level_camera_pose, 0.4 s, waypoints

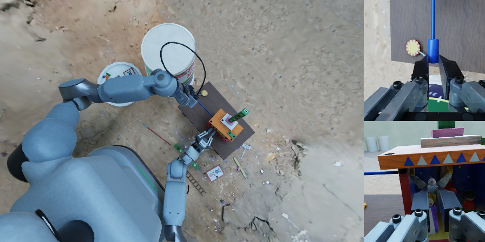R 176 967 106, 69 4 72, 72 0 -69, 12. L 63 942 258, 44 90 7, -67 38 -63, 12. Camera 1205, 0 99 14, 100 0 0
R544742276569504572572500431012 L516735314544590507433538437012

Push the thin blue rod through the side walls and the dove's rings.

R544742276570504572572500430000 L515735315544590507433538437000
